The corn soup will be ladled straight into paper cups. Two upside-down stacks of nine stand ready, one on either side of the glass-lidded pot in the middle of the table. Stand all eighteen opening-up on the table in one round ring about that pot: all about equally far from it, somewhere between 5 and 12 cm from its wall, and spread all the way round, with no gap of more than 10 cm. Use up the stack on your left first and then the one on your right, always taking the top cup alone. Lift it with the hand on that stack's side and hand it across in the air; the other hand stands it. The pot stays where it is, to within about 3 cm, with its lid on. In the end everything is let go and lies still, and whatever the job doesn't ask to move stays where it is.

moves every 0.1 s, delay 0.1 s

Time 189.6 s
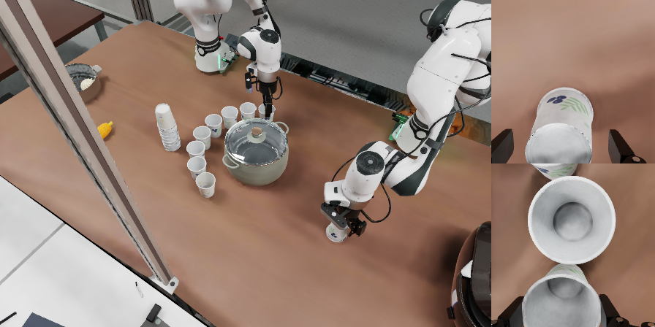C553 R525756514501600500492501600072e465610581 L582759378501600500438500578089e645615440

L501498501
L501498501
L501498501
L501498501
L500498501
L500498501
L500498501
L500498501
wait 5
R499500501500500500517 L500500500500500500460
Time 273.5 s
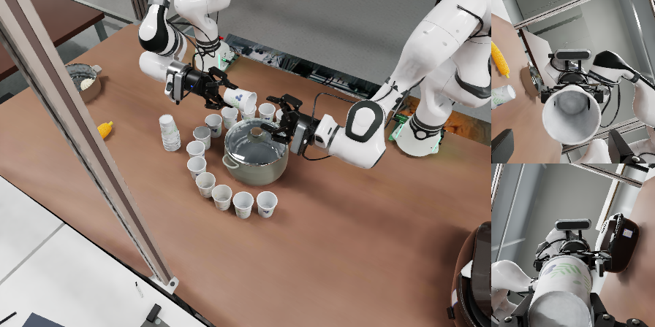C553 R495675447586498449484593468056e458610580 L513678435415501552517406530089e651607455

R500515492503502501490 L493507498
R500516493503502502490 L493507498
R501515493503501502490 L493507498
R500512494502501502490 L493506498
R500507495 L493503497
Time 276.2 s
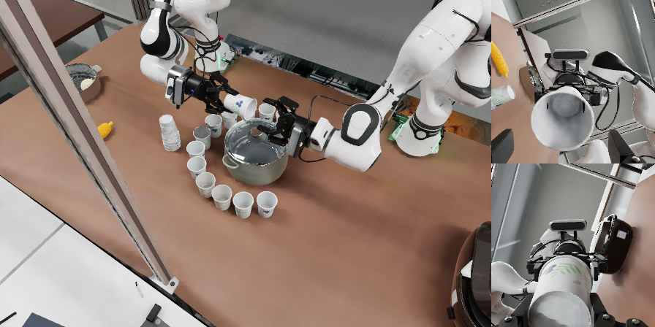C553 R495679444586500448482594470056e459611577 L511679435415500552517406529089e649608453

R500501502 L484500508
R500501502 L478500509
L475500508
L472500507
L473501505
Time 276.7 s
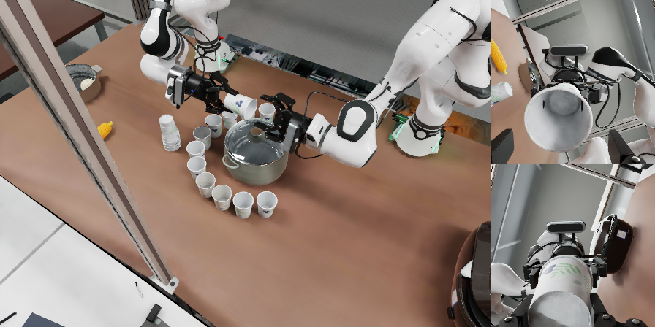C553 R495679444585500448482594470056e459611578 L508679439416502554517406529089e648608454

L473502503
L477503499
L480504496
L482505494
L483505494
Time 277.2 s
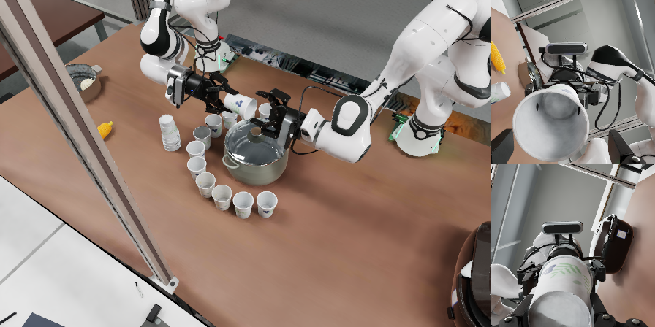C553 R495679444585500448482594470056e459611578 L505678441416502554517406530089e647609454

L485505496
L489504498
L494502498
hold
L502498499
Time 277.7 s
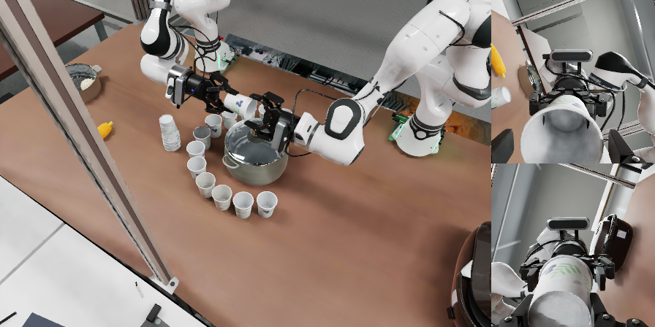C553 R495679445585500448482594470056e459611578 L501680440415501553517405528089e644611452

L503498500
L504498500
L504499500
L504499500499499501460
L503498501499499501460
L504499502500500500460
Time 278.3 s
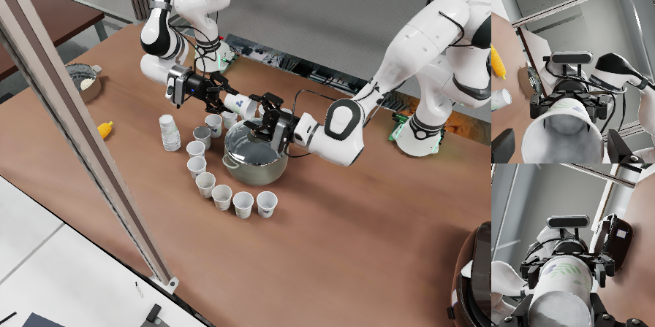C553 R495680445585501448481594471056e459611578 L500679439415500552517406529072e644611452

L504500503500500500460
L504500503500500500460
L504500503500500500460
L504500503
L503500503
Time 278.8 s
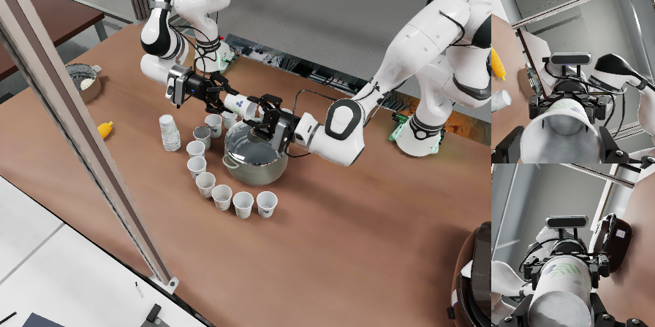C553 R496680445586501448481594470056e459611578 L501679439415500552517406529072e644611452

L502500502
R498499499 L501500502
R497499499
R497499499
R497499499
R497499499
R497499499
R497499499
R497499499
R497499499
R497499499
R497499499500501499534
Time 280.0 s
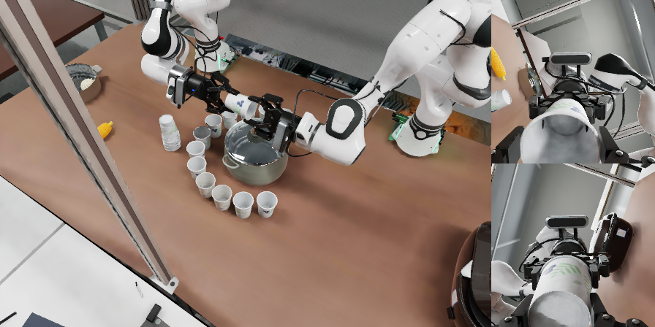C553 R496679445586501449482594470056e459611578 L501679439414500552517406529072e644610453

R497499499500501499534
R489499504500501499534 L508500497
R483499510500500499525 L515499491
R470501522503499504511 L529506474
R459504535506498508500 L542513461
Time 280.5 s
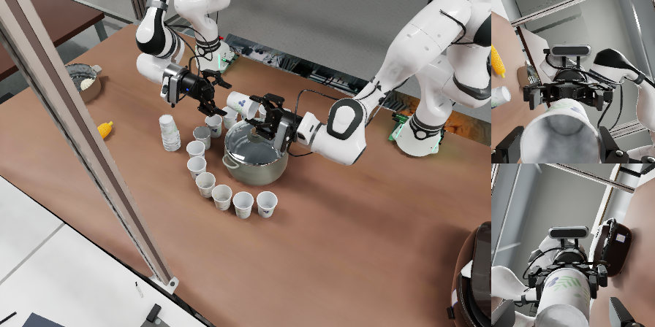C553 R486679446585502447479593471089e456609581 L505681438414500552518406528072e646610452

R455503539511499516500 L547524454494501493490
R455500539515500521500 L546532454489502486490
R461500535518500525500 L537529462484503479490
R466499531519500526500 L527524469482503475490
R468504528519501527500 L520521474481503472490
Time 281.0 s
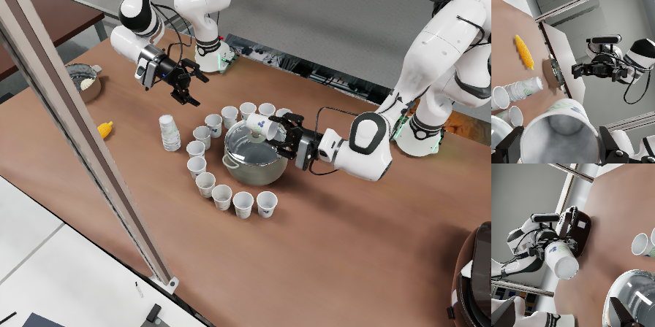C553 R467681458581533451455588485089e449605592 L520692426418520553504408540072e650608452

R467509524519501528500 L516519474480502472490
R467513520518501529500 L513520472480502472490
R467515517518501529500 L512523470479501472490
R467517514518501530500 L510525468479501473490
R467519512518501530500 L509525467479501473490
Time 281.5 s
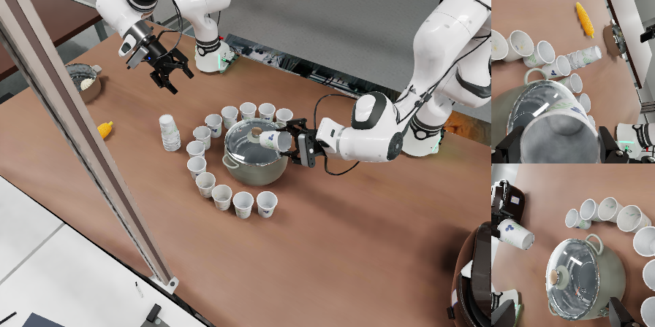C553 R450685470561570464426567505089e445603604 L529701420434560547477426563072e654606457

R467522511518501530500 L508526468479501473490
R467525510518500530500 L507526467479500474490
R468529509518500530500 L505527467479500474490
R469534508518500530500 L503529467479500474490
R471543506519500531500 L500531467479500474490
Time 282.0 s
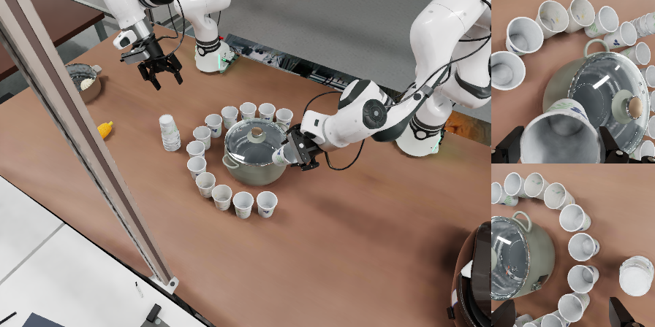C553 R434694479530594482407533516089e446603603 L537711415463588529459456580072e652606458

R472551503519500531500 L497533467479500475490
R477561500515500524500 L494534468480500477490
R480569497511500517500 L493534470482500478490
R486568494506500511500 L492534472485500481490
R490564494503500508500 L492533473487499484490
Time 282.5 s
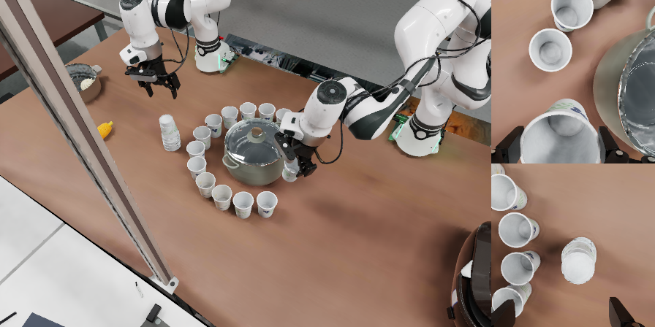C553 R425714483505600499402505520089e450605594 L541723411491599509454488588072e645609457

R496550494501500505500 L491529474490498489490
R501537493500499503500 L490525476492498493490
R505522492 L490516478494498496490
R507512490 L490508479495498498490
R508507490 L489503479496498499490
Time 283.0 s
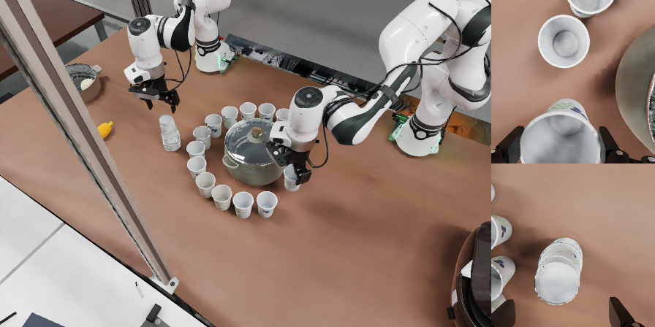C553 R421727484500600502402499521089e452607587 L541731410500600503455497589072e639612455

R508505490 L488501480496497500490
R509505490 L488501480496498500490
R509505490 L489501481496498499490
R508506491 L489502483496498499490
R507506494 L490502488497498500490
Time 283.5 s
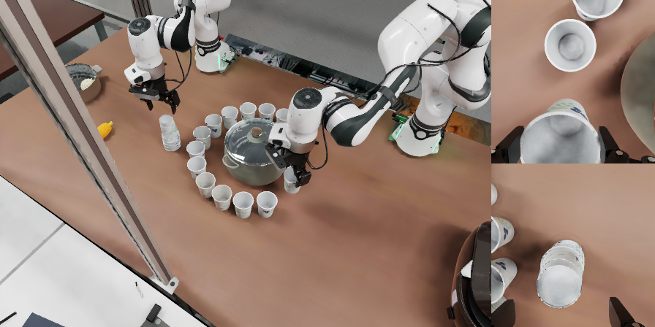C553 R423727483501600500402501520089e453607586 L540731406501600501454500589072e638613455

R504504496 L493501493
R502502497 L497500497
R500499498 L500498500
R500497498 L502497501
R500497498 L503497501
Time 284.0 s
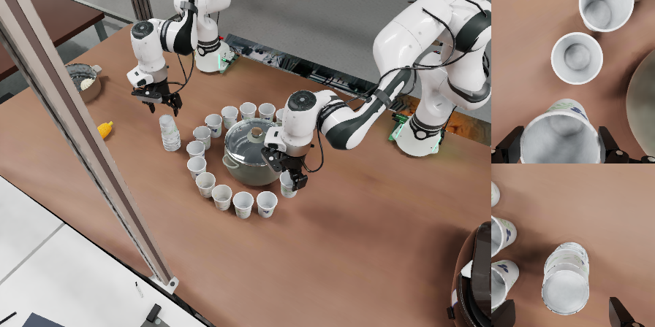C553 R424729482500600500402500520089e453608585 L538732404501600499452501588072e635615453

R500497499 L503498502
R500498500 L503498502
L503498502
L503498502
R499499502 L503498502
L503498502
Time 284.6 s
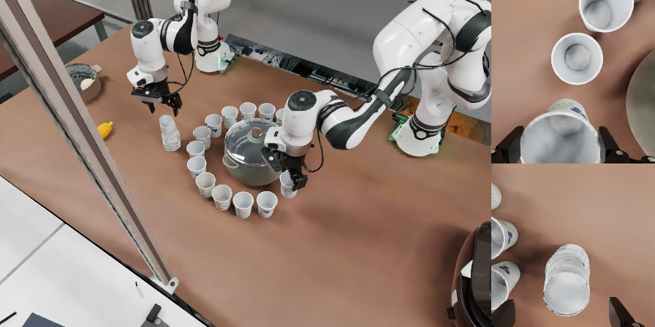C553 R424728481500600500402500519089e453608585 L537732404501600499452501588072e635615454

L503498502
L503499502
L503500502
L502501501
hold
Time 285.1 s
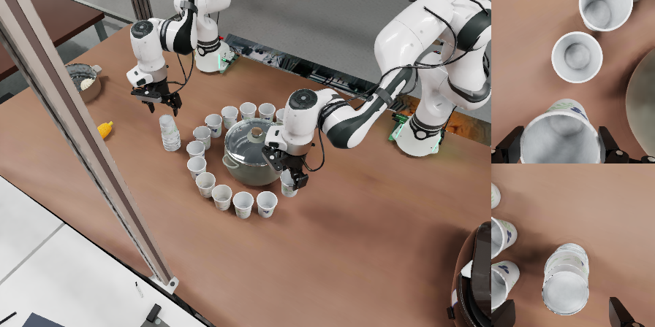C553 R424728481500600500402500520089e453608585 L538731405501600499452501588072e636614454

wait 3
R500502500 L499508500
R500504500 L499516500
R499509500 L499530500
R499514500 L498542500
R498519500 L497548499
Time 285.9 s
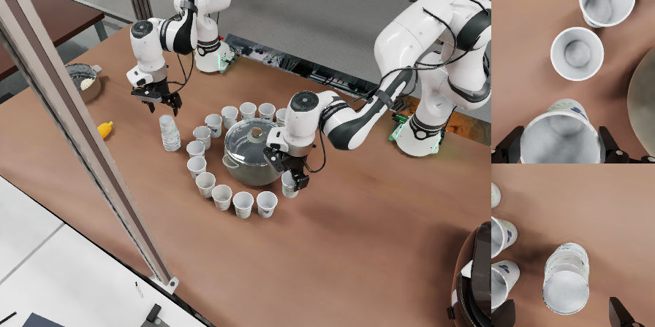C553 R424729482500600501402500520089e454608584 L539736405500600499453501588072e635615453

R498522500 L495550498
R497523499 L494544498
R497524499 L494536497
R497523499 L494527497
R498522500 L494521497
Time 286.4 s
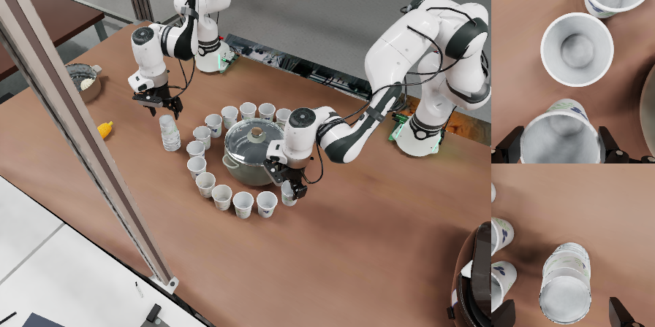C553 R424734481501600502402500520089e455609581 L540750405500600499453501588072e631619451

R498520500 L494518497
R498519500 L495517497
R498516501 L495518498
R499514501 L495519498
R499511501 L495516498
